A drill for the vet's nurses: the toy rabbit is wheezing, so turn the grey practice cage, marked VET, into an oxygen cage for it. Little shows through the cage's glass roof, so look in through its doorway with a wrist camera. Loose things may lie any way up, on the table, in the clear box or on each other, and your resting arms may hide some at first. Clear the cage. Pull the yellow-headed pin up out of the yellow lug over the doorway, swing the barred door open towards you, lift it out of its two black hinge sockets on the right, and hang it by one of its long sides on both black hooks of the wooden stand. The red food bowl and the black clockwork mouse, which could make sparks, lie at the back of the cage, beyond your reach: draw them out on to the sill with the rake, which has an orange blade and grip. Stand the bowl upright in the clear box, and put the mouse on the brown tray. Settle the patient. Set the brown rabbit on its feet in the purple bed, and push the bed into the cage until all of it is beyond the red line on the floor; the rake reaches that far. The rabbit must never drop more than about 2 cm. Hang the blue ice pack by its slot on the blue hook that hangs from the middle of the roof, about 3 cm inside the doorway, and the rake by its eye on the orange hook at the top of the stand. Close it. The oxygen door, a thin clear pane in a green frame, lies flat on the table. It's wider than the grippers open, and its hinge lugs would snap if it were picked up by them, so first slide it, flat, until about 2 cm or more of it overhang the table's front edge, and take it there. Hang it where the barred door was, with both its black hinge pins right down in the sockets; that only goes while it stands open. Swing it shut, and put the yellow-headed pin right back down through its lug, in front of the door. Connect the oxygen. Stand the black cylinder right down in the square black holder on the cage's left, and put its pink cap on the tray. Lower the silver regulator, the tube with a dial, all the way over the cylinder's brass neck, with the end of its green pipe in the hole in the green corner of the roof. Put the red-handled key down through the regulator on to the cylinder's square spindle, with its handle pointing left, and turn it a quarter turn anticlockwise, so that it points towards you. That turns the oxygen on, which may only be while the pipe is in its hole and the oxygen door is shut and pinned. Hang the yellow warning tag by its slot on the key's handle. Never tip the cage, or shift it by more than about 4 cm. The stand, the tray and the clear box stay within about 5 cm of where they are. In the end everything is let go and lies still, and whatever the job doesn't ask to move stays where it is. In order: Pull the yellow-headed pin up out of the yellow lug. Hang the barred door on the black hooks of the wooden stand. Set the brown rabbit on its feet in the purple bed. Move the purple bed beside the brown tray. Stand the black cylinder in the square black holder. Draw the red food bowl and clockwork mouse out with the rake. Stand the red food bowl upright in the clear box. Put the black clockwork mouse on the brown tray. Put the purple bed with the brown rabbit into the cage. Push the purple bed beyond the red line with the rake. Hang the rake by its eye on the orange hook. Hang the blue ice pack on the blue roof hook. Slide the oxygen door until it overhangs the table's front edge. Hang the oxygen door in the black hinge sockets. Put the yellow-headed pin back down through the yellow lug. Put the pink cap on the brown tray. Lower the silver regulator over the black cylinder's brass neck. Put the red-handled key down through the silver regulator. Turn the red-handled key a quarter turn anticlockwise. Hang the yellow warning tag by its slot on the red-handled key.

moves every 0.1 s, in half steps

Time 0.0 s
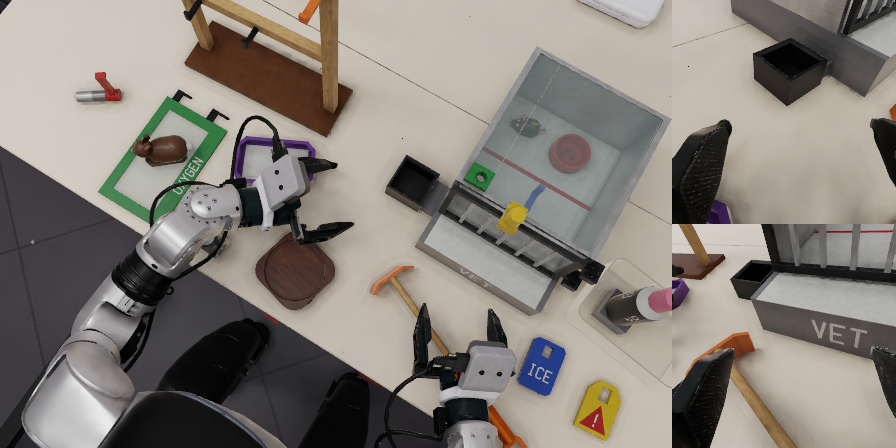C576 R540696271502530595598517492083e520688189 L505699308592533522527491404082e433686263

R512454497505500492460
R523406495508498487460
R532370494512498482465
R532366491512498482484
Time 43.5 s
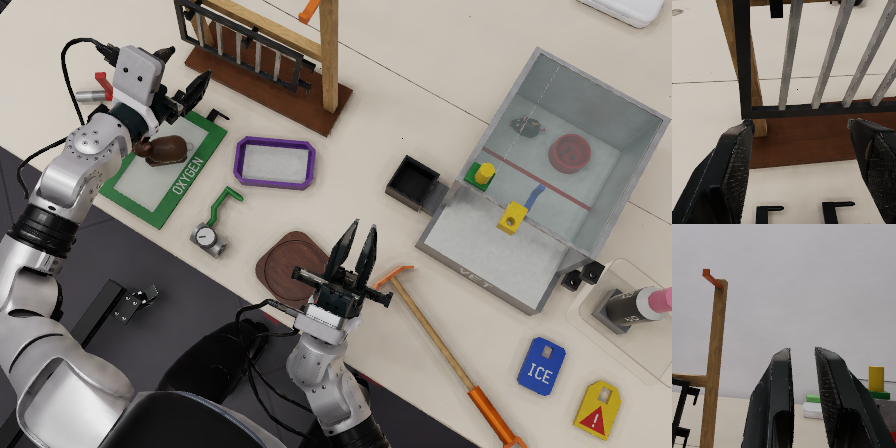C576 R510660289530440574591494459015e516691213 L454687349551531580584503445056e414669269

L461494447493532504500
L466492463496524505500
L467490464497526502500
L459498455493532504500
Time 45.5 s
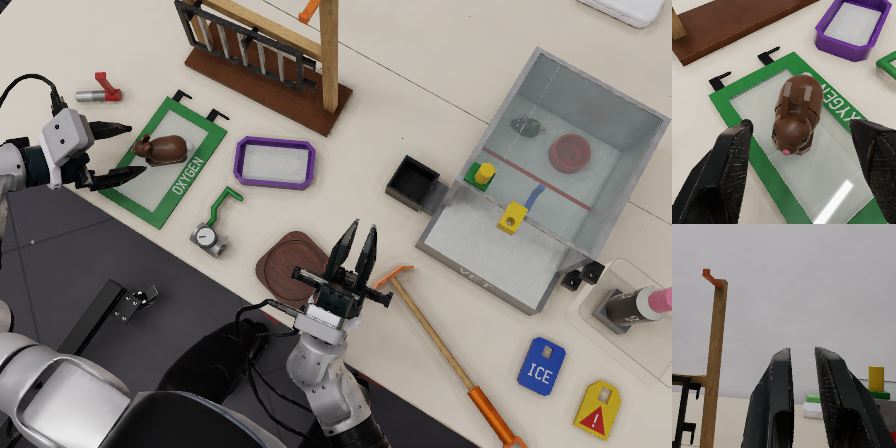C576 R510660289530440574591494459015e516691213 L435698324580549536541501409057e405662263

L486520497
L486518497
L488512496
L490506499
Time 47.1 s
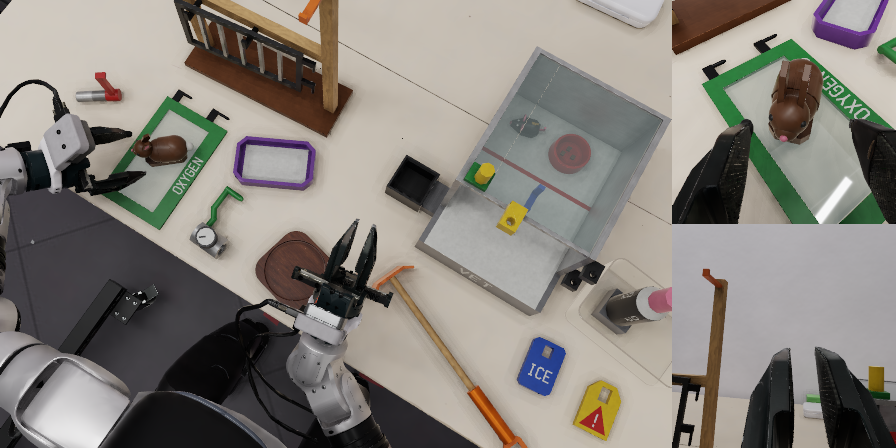C576 R510660289530440574591494459015e516691213 L434701323579550535540501408057e406664263

L494500502
L494500502
L494500502
L494500502
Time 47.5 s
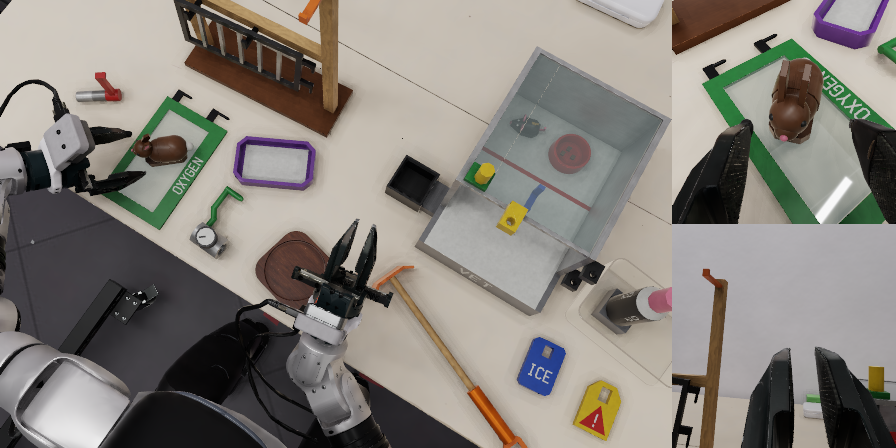C576 R510660289530440574591494459015e516691213 L434701323579550535540501408057e406664263

L494500502
L494500502
L496500501
L496498501
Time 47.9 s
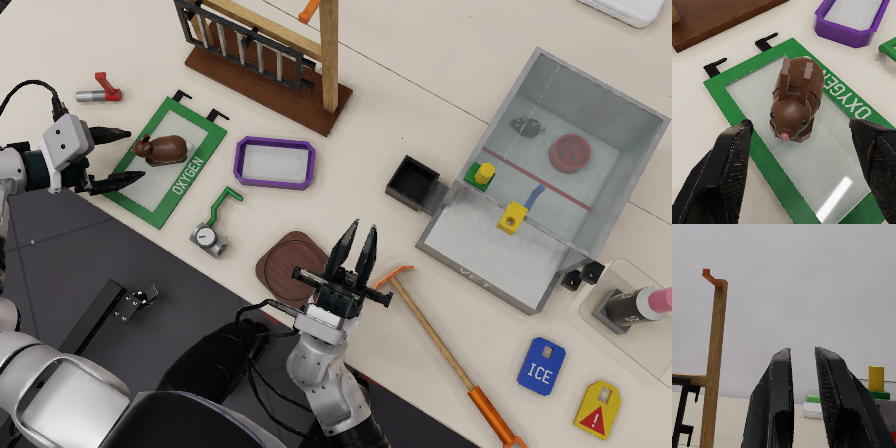C576 R510660289530440574591494459015e516691213 L434701323579550535540500408057e406664263

hold
hold
hold
hold
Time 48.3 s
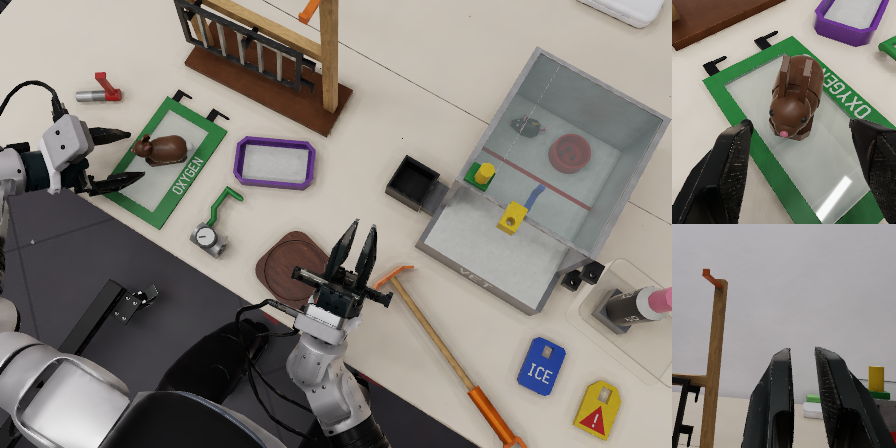C576 R510660289530440574591494459015e516691213 L434701323579550535540500408057e406664263

hold
L499496503
hold
hold
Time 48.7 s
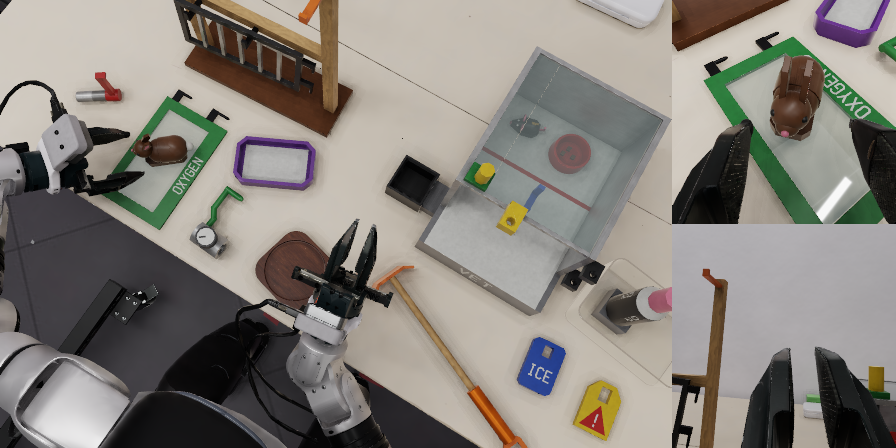C576 R510660289530440574591494459015e516691213 L433701323579550535541500409057e406664263

hold
hold
hold
hold
hold
